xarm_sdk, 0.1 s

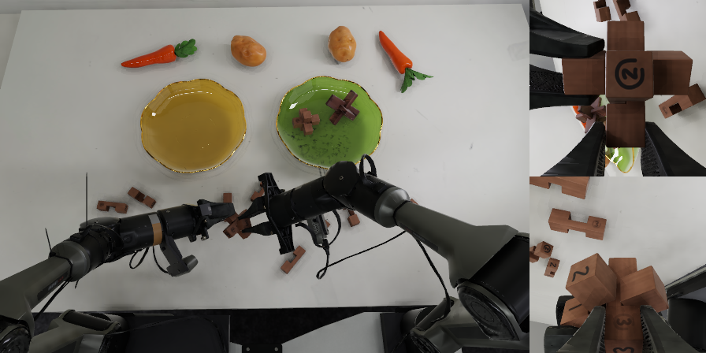R 191 28 129, -7 73 -68, -95 -26 -18, 17. L 213 73 125, 33 -82 -46, 1 49 -87, 17. Camera 0 0 850, 37 -1 -93, -2 -100 0
right.set_servo_cartesian([190.6, 28.1, 129.0, -165.4, 45.6, -64.2])
right.set_gripper_position(148)
left.set_servo_cartesian([213.3, 72.8, 124.6, -118.1, 9.6, -163.5])
left.set_gripper_position(148)

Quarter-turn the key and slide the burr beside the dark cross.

right.set_servo_cartesian([192.4, 28.8, 132.0, -176.5, 48.7, -87.4])
right.set_gripper_position(26)
left.set_servo_cartesian([212.6, 72.5, 126.5, -117.3, 11.5, -160.4])
left.set_gripper_position(15)
